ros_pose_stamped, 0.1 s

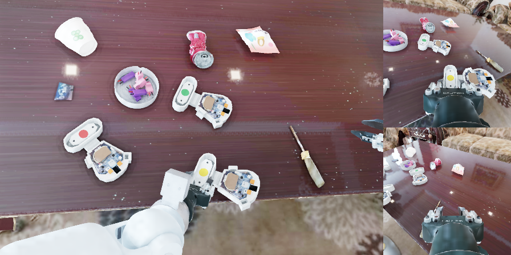R 488 -393 139, 58 40 -71, 57 -82 0, 45. L 406 -3 56, 56 -48 -68, -43 -86 26, 42. Camera 156 200 866, 41 -21 -89, -10 -98 19
right_pose: {position: {x: 0.4879, y: -0.3928, z: 0.1390}, orientation: {x: -0.881, y: -0.275, z: -0.366, w: 0.114}}
right_gripper: {position: 0.0453}
left_pose: {position: {x: 0.4062, y: -0.0028, z: 0.0559}, orientation: {x: 0.901, y: -0.160, z: 0.346, w: 0.205}}
left_gripper: {position: 0.0420}

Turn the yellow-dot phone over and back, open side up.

right_pose: {position: {x: 0.4879, y: -0.3929, z: 0.1390}, orientation: {x: -0.881, y: -0.276, z: -0.367, w: 0.114}}
right_gripper: {position: 0.0455}
left_pose: {position: {x: 0.4348, y: 0.0428, z: 0.0629}, orientation: {x: 0.897, y: -0.166, z: 0.389, w: 0.128}}
left_gripper: {position: 0.0000}
